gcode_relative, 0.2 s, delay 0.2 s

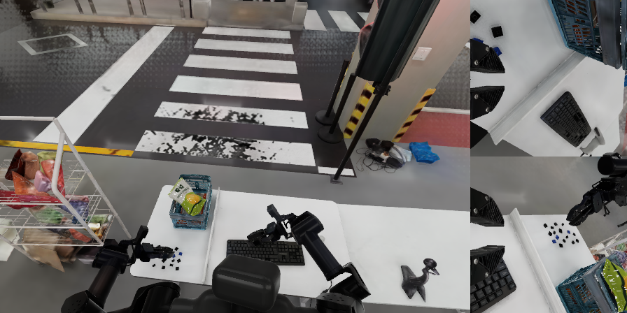R 405 -31 208, -15 82 -55, 87 -15 -47, 25. L 355 376 109, 26 -75 -60, -68 -58 44, 16. Camera -101 31 1332, 69 3 -72, 6 -100 2

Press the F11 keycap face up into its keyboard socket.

T1 G91 G1 X0.0 Y0.0 Z0.0 A0.0 B0.0 C0.0 S24.5
T2 G91 G1 X-6.7 Y21.7 Z-11.3 A6.5 B-1.2 C-3.8 S17.6
